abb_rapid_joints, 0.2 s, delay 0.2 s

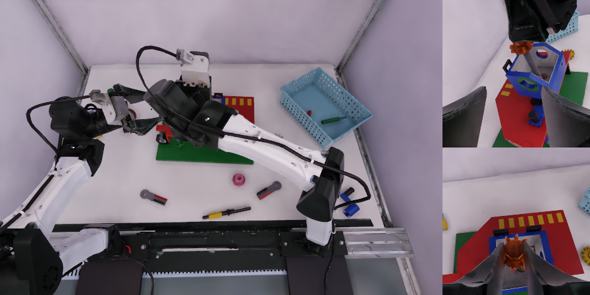R joints 61 111 112 -40 65 34, 354 26 316, 95 -16 -25, -16 -99 3, 20. L joints -2 68 42 36 66 14, 314 144 309, 36 -93 8, -85 -36 -39, 59. Camera -89 -10 837, 47 -2 -88, -2 -100 1
T_ROB_R: MoveAbsJ [60.6,110.7,111.7,-39.7,65.4,33.7], vmax, fine, tool0;
T_ROB_R: g_MoveTo 20.1;
T_ROB_L: MoveAbsJ [-2.0,68.4,41.6,35.8,66.0,14.1], vmax, fine, tool0;
T_ROB_L: g_MoveTo 59.3;

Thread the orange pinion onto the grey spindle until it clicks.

T_ROB_R: MoveAbsJ [59.9,109.0,110.0,-39.7,68.0,33.9], vmax, fine, tool0;
T_ROB_R: g_MoveTo 0.0;
T_ROB_L: g_MoveTo 59.5;
